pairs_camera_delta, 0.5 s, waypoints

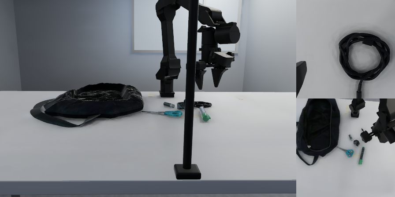R 220 -49 900, 2 98 18, -79 12 -61, 86. Camera 203, 1 -98 -19

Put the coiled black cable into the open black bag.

position x=+0 y=+6 z=+16 rotation rx=+2.8 ry=-2.8 rz=+1.4
